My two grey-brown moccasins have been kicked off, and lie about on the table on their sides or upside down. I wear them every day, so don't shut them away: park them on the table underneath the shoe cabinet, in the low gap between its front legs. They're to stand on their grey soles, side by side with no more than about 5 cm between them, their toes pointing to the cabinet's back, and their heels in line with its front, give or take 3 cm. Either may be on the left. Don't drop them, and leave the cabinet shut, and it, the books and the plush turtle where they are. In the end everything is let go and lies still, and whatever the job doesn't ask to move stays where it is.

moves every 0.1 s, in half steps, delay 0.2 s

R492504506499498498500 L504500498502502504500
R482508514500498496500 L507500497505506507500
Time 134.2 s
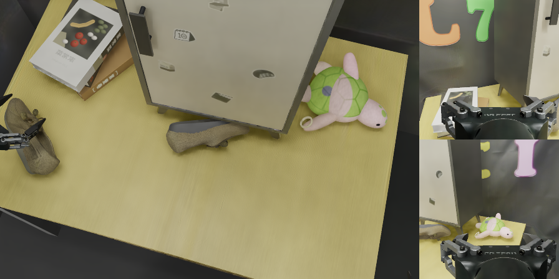C569 R611741273486524596599501514102e552755157 L399740363557527578580501440102e375756225

R462518529501494491500e492480475 L519500494509512511500
R447524540500492489500e491478473 L525502492511514517500e473474488
R453524528498492494500 L517504495507510512500e472472486
R453518528500494494500 L519504494507510512500
R450524536500494489500 L523502493511514517500
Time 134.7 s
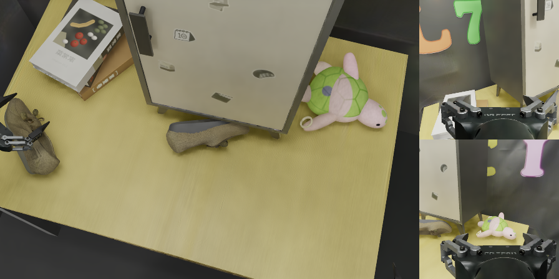C569 R604745280484525595598495518102e551753155 L402740362561527575575513435102e372753224

R438524544502490488500e490500498 L527502491512516519500
R460512528502494495500e498496496 L517500495507510510500
R459518526500494494500 L517502495507510510500
R451524534500492489500 L523500493511514515500
R437524542500490489500 L527502491511516517500
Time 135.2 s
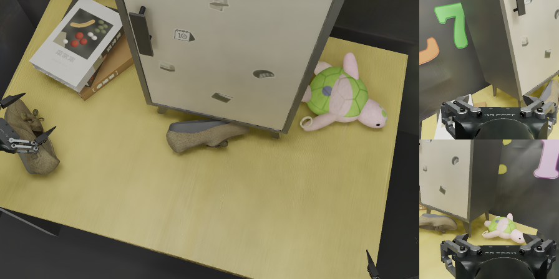C569 R594750287482527595597486522102e549754155 L407740361565528571565528429102e369750223

R460512528500494496500 L517502493507510510500
R460512528502494495500 L517502493507508512500
R455520537502494488500 L523500493511512517500
R438522544502490488500e510500502 L530498489512516519500
R459510526502494495500e512496497 L517500495507510510500
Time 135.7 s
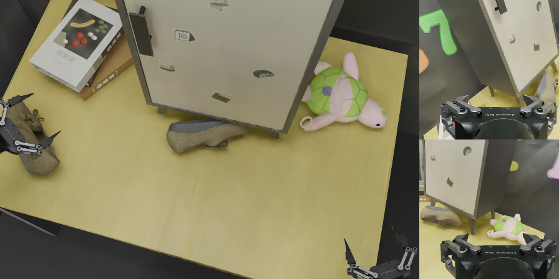C569 R583756296479529593594478527102e549755156 L412741359568531567553542426102e367749224

R459514526500494494500 L516502496506510508500
R451524534498492490500 L519502494507512512500
R435522542500490489500 L521502493511512515500
R460510528502494495500 L515500494506508508500
R457510527502492495500 L513500495505508507500
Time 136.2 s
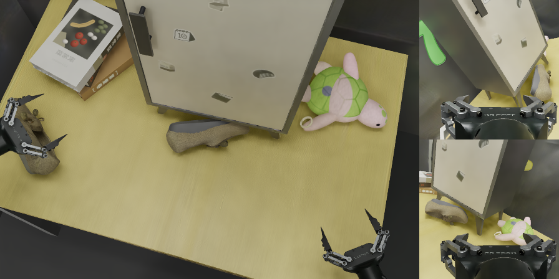C569 R573761303477531592590471532102e551755157 L416741358571533562541552425102e365747226

R452520535502492488500 L516500496507508510500
R440524543502490488500 L517502495507510512500
R460510528502494495500 L515500494506508508500
R460512528500494496500 L511502495506506508500
R454522535500494489500 L515502494507508510500
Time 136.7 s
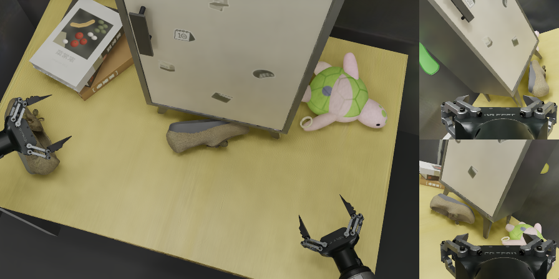C569 R562766311474532591586464537102e553758161 L419741357572535559532559426102e364745227

R440524543500490489500 L519500494507510510500
R461514525500494496500 L514500496505506507500
R463514526500494496500 L511500495505506507500
R454524535500494489500 L511500495505508507500
R442526542500492489500 L514500496506508508500
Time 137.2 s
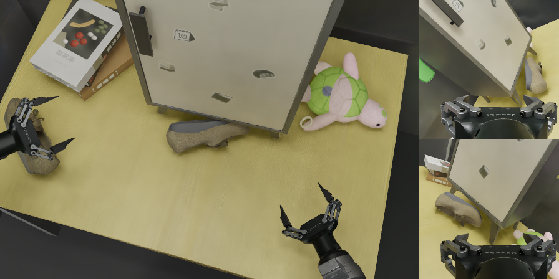C569 R552770319472534590581458541102e556761166 L422741356573538557523565428102e363744228

R461516525500494496500 L508500499502504506500
R463516526500494494500 L510498498504506505500
R455524537500494489500 L511500495505506507500
R440526543500492489500 L513500495506508508500e490486502
R462516527500494496500 L511498495505506507500e490486502
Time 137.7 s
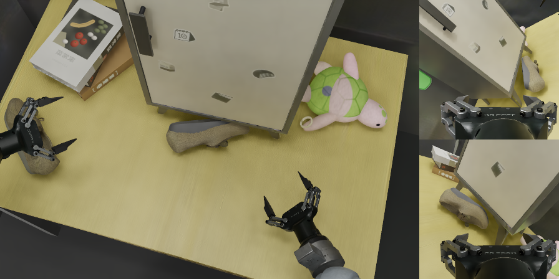C569 R540776328471537588574450546102e558766174 L424741355574540555515569430102e362743229

R462516527500494496500 L508500499504504505500
R455524537501494491500 L509502496504504505500
R440526543500492489500 L512500497505506507500
R463516526500494494500 L510500498502504506500
R461516525501492493500 L508500499502504506500
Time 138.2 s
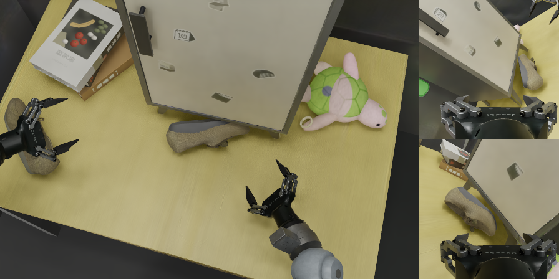C569 R529782337469540586566444550102e559770184 L426741354574542553508573432102e360742230

R453524533501490487500 L509500496505506507500
R447522533499490487500 L511498495505506507500
R448522531499488481500 L513498495505506507500
R442524531500484474500 L513500495505508507500
R440522528501480471500 L510500498504504505500
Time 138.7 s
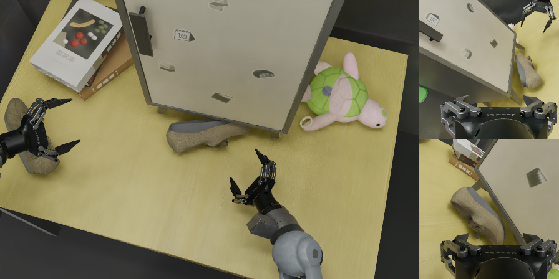C569 R518786344467544584555437554102e560773196 L428741354574544552501575434102e359741231

R445520523500478470500e533498568
R450520521499478468500e532496571
R450520521499478468500
R451518518499480472500
R459514517501484476500
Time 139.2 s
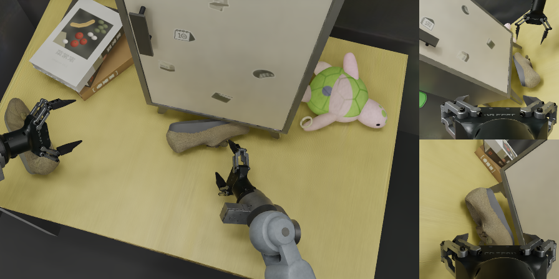C569 R505792350466553578524425562102e565773212 L429742353574545551498576436102e359740231

R467512514500488480500
R479508507500492489500
R483506507499494492500
R485508506500494489500
R483504507501494491500
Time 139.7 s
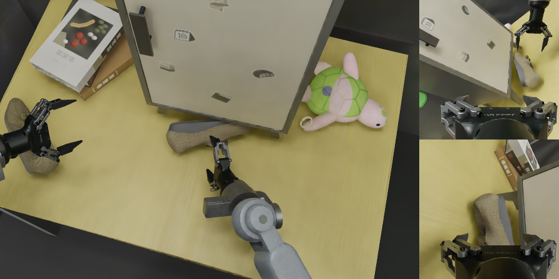C569 R498794352467558574507423564102e567772223 L429741353574544551498577436102e359740231

R486506504499494492500
R489504505500494494500
R489502505500496496500
R491506504500496494500
R489506505500496494500
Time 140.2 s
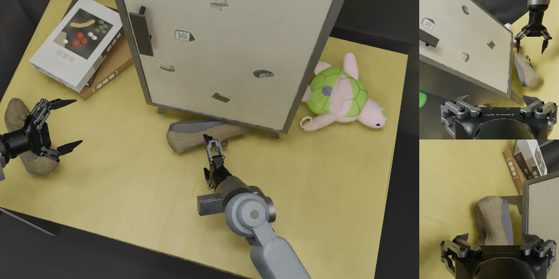C569 R495795354467560573499423564102e567771227 L429741353574544551498577436102e359740231

R491504504500496496500
R492502501e509494511
Re510494509
hold
hold
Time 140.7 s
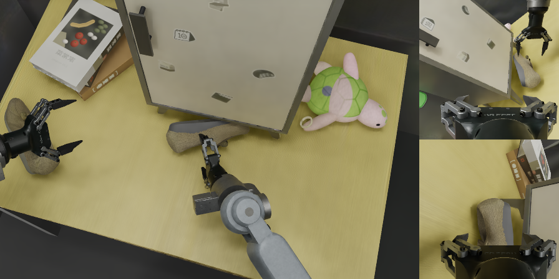C569 R493796354467561572495423563102e567771230 L429741353574544551499577436102e359740231

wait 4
R500508511
R496514521502498504500
R488526538
R488536549502500504500
R481542552
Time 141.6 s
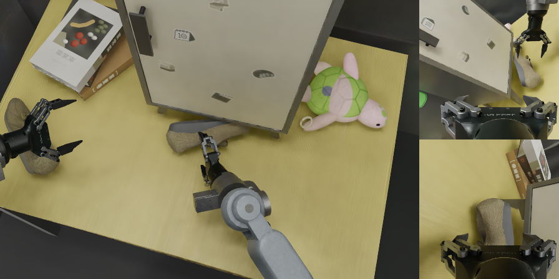C569 R492799358466560572496422563102e566770233 L429741353574544551499577436102e359740231

R478546551e485492546
R480536539e495488545
R488526529
R493514514499500498460
R495504504500498500460
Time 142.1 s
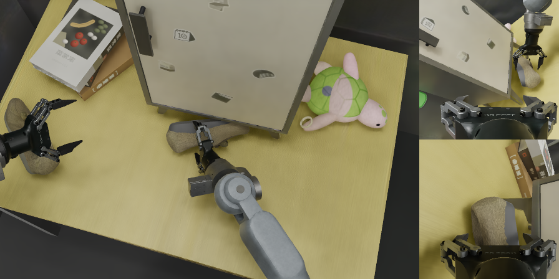C569 R488808369466559573497422562102e563770240 L429741353574544551499577436102e359740231

R496500502500498500460
R500508494496500500460
R499514492496500500460
R499514492497500499460
R499514492497500499460
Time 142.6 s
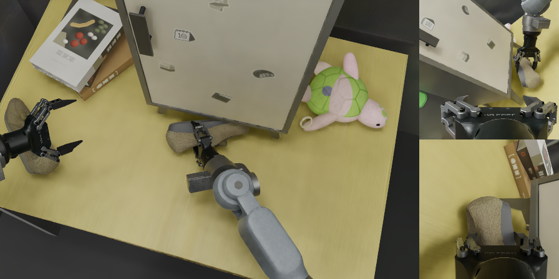C569 R488806371465559573496421561069e562769242 L429741353574544551499577436102e359740231

R496510486 L504502498501504502500
R495508478 L507502497502506506500
R490502461 L516506496508512514500
R485496450e525498483 L526508494515516520500
R480486443497498503490e526496480 L535508492516520523500
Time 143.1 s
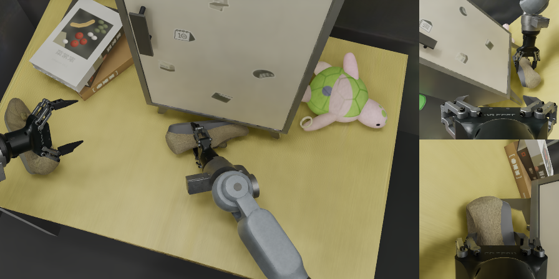C569 R487806368466559573496421562069e563770240 L430742353574546549492578438102e358739233

R480478441495496504490 L539508490517524525500
R479468450491498510490 L539508490520526526500
R479458461487496516490 L537510491520524526500
R484448478484496524490 L539510490518524527500
R489444489481498527490 L541508489517524525500
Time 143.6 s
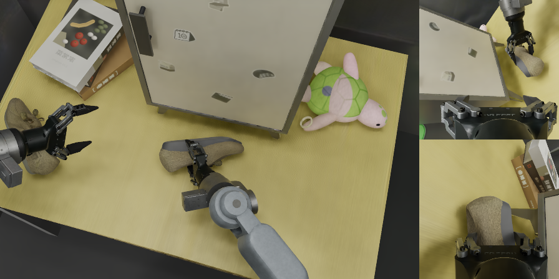C569 R483804355462563568499426568069e567769236 L438745351571554544466582454102e355735238

R491442493479498528490 L537508491516522523500
R487440495479496528490 L533508490516520522500
R491442499479496528490 L531508491515518520500
R492444501479496528490 L528508490515518520500
R494448507479498526490 L527506491512518519500
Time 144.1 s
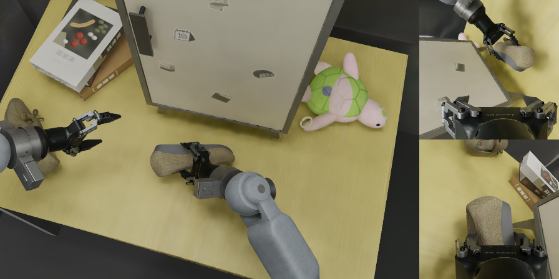C569 R479793349444564552512445582069e567769238 L447747350566563540442577474102e351729245

R493450509477498527490e502486536 L525506492511516517500e484458529
R492450512478498529490e506484539 L521506493511514515500
R497454514477496527490 L520508491508512514500
R497456512475496528490 L519506494508512514500
R495452513477498527490 L519506494510512513500
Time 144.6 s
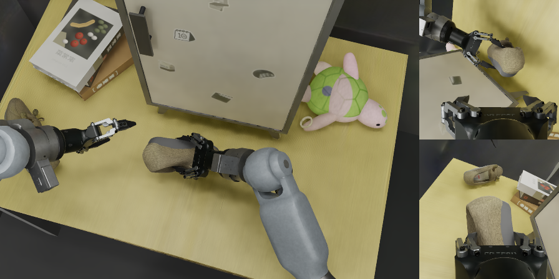C569 R476782348424557533520472594069e566766246 L453749348561569539428569492102e348720252

R496456510479498526490e513480531 L515506494507510510500
R494460511481498523490e525476528 L513504495503508507500e494466516
R502476510487500514490 L508502499505506507500
R500486506492500508490 L504504498502504506500
R497484503494498507490e519484514 L505504496502504504500
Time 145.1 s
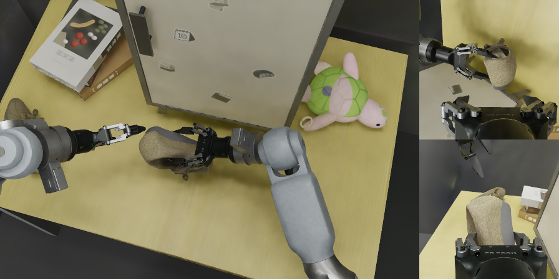C569 R474773349413544521521495598069e567763253 L457750348558571539422563502102e347713257

R495478504493498509490e524480516 L504502498502504506500
R500484506494500507490 L506502498502504506500
R498488505494500507490 L506500498
R497484503495498509490 L504502498503502503500
R495480504495498509490e519482514 L506502500504504505500e496472510
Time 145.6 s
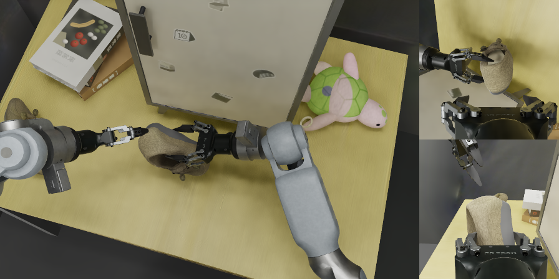C569 R474771349410540517520502598069e570760255 L458750347557573538420560505102e346710259

R498480505495500509490e525478513 L509502496505506507500e495460515
R502492504 L506502498502504506500
R501496502 L503502497
R499492503
R499492503
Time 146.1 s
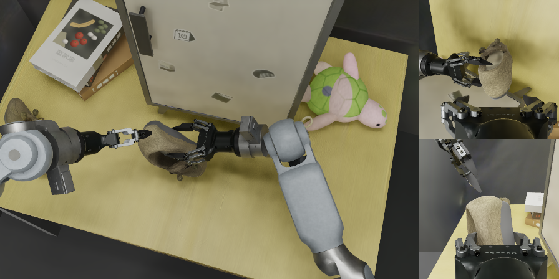C569 R473768349408536515519508598069e572758257 L459751347556573539418557509102e346705261

R499492503
R498492501
R498494501
R498494501
R498496501
R498496501
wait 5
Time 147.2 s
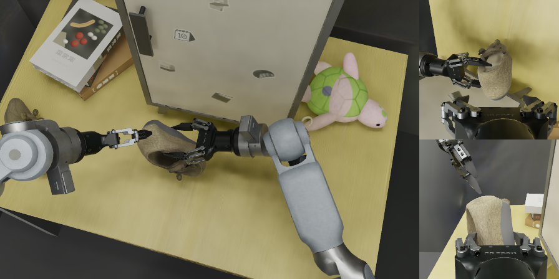C569 R473768350408535515519508598069e572758257 L459751346556574538418557509102e346703261

L500500500496496502500
L499502498494490502500
L498502496488480503500
L504502490482474503500
L503500492483474505500
L502502490483474505500
L507516497486478504500
